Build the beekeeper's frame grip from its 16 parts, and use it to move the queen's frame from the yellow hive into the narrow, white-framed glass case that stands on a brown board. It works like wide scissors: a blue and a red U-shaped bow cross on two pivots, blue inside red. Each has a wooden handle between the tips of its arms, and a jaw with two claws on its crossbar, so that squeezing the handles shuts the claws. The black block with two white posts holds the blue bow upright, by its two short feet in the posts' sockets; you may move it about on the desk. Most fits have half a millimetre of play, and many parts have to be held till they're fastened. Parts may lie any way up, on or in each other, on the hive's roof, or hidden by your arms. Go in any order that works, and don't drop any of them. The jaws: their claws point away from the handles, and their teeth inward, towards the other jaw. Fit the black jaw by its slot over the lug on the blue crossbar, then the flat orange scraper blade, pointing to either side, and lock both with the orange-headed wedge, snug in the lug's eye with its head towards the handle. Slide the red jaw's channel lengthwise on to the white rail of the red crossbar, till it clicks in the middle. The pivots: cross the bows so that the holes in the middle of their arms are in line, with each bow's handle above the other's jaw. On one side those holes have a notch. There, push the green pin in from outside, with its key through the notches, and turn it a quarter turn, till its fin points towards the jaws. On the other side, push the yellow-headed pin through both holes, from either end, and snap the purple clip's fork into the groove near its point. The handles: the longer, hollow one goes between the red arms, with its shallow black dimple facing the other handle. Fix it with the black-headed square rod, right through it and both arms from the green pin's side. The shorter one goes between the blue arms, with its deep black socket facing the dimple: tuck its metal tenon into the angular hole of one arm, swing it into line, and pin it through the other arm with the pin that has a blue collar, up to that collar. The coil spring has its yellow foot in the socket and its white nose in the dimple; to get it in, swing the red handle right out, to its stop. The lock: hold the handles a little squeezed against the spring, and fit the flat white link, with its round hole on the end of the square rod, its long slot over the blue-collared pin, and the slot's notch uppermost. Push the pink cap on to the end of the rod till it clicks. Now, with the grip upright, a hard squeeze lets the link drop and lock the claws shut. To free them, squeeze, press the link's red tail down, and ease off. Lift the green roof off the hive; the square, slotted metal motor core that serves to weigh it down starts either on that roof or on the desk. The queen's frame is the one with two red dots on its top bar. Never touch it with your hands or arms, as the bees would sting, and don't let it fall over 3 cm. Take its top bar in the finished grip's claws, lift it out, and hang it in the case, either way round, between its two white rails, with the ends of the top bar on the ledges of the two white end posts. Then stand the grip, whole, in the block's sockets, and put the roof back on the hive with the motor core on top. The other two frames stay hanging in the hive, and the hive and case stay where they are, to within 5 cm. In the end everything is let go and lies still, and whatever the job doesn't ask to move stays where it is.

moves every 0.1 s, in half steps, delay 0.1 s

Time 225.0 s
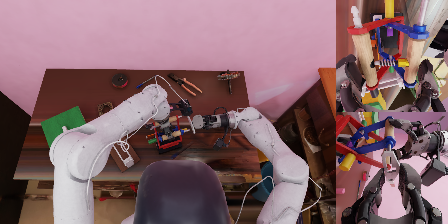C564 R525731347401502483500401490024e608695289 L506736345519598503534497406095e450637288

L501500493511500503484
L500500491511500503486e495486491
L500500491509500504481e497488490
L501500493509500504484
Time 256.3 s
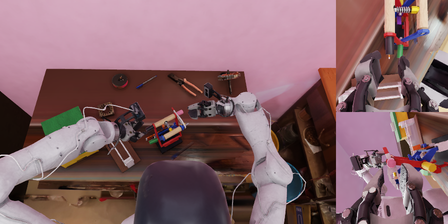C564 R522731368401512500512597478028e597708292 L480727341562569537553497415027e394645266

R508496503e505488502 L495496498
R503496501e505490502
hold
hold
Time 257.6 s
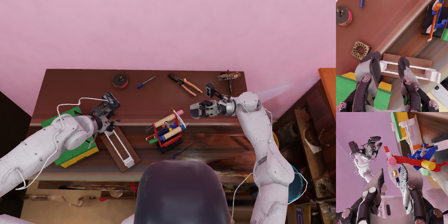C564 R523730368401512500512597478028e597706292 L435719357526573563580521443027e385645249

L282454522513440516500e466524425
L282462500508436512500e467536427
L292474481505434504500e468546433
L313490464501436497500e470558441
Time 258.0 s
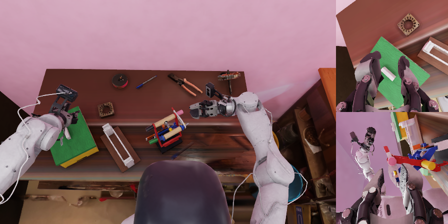C564 R523730368401512500512597478028e598706292 L396714356494571570593529479027e380651238

L340510452498438492500e474566453
L372528449495442487500e476574467
L407544451491448482500e482576482
L443552459489454479500e486576498
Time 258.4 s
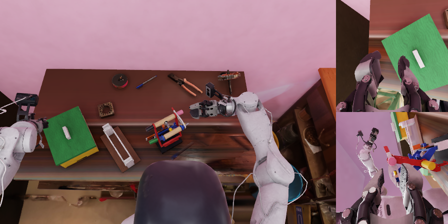C564 R523730368401512500512597478028e598706292 L368720346472576558596522518027e375664231

L476556470490460476500e492574511
L506556481490466476500e496568522
L528550493488472477500e500562536
L545540504487478480500e504552543
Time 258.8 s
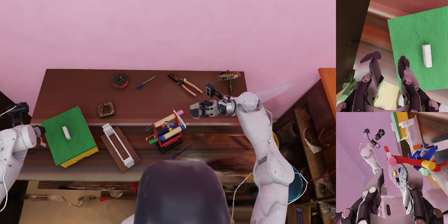C564 R523730368401512500512597478028e598706292 L367732340471586543591510540027e374678234

L553530511488482481500e507540548
L560518516492488484500e509528547
L557508518493490486500e509520545
L551504516493492490500e510514542
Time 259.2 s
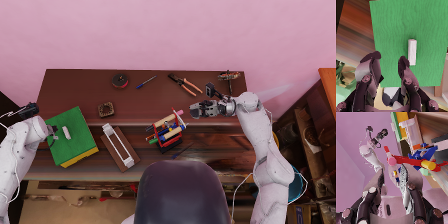C564 R523730368401512500512597478028e598706292 L378738341478592533587503549027e375685243

L542500517496494493500e509508536
L533498512497496495500e507504526
L517498507e504502516
L506498504e501500506
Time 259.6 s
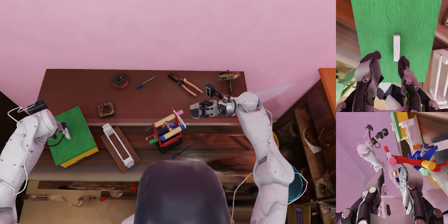C564 R523730368401512500512597478028e598706292 L385738344481593530586501551027e377686248

hold
hold
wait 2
L505524504
L510544506
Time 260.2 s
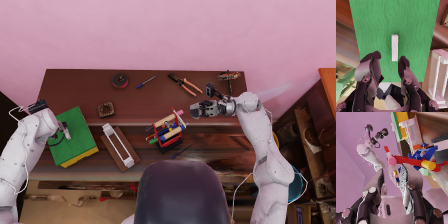C564 R523730368401512500512597478028e598706292 L385738345480593531586501552027e377687249

L514554502
L512544501
L507526501
L499520503
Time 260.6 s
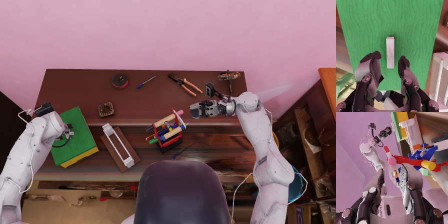C564 R523730368401512500512597478028e598706292 L388746345480593530586501552027e377689250

L496520505e500494504
L497522504e501492506
L493516504
L494514505
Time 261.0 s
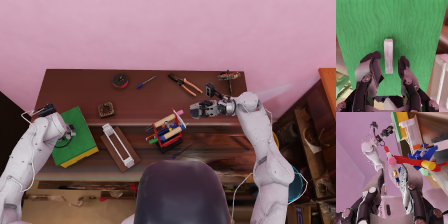C564 R523730368401512500512597478028e598706292 L387750346480593530586501552027e378689251

L497512504
L498514501
L496516502
L498512501498502501472
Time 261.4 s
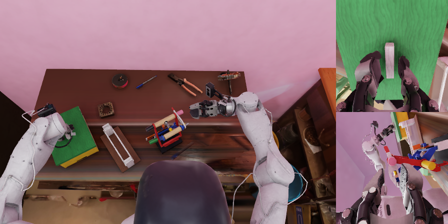C564 R523730368401512500512597478028e598706292 L387752347480593530586501552027e378689251

L500506500498502501472
L500502500500500500484
L500502500500500500486
L500502500500500500486
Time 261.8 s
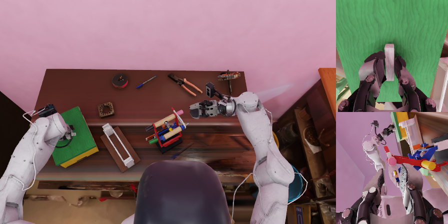C564 R523730368401512500512597478028e598706292 L387752347480593530586502551015e378689252

L500502500500500500486
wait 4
L500476500
L501450502
L524420517
L547406530
L568400540504504498490
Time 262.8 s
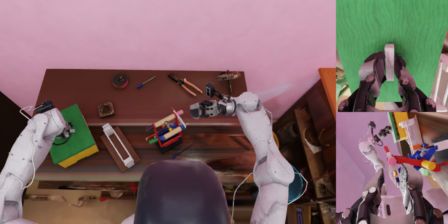C564 R523730368401512500512597478028e598706292 L391741348480594528586503552015e379686255

L571400542504506498490
L569400543e523412553
L564396541
L558392542505502504490
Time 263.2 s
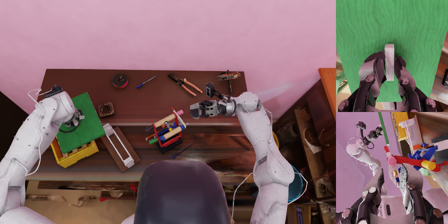C564 R523730368401512500512597478028e598706292 L407722357482594529587501549015e386672267

L564396541
L563398540504502503490
L563398540
L559420537503502501490
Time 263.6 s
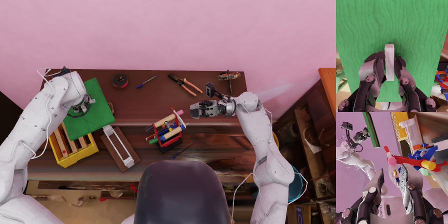C564 R523730368401512500512597478028e598706292 L420706363483594530588501548015e394658274

L556442534
L553456529501502502490
L549492526
L545528526
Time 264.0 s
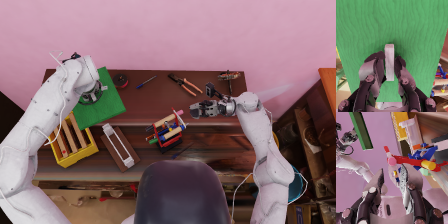C564 R523730368401512500512597478028e598706292 L431698369482593531589502546015e404651281

L543554523499502498490
L527534513
L519534511e524476503
L524544517e529480508
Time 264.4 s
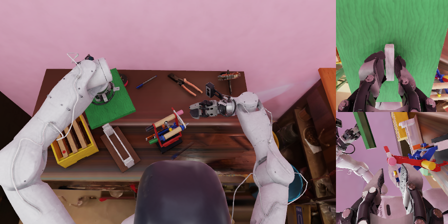C564 R523730368401512500512597478028e598706292 L439709373484594531589500545015e410650285

L525554519
L517536511
L519540511501502502490
L527548518
